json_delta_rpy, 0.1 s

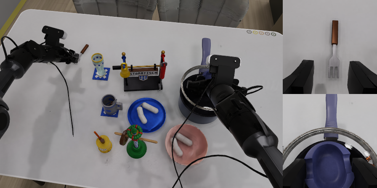R 487 -192 171, 75 1 -66, 0 -100 -1, 50. L 615 322 60, 65 -15 -74, -24 -97 -1, 38. Camera 116 -37 698, 49 7 -87, 14 -99 0

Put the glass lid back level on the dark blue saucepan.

{"right": {"position": {"x": -0.5, "y": -0.5, "z": -2.3}, "rotation": {"roll": -0.1, "pitch": 0.0, "yaw": 0.0}, "grip": 0.10}}
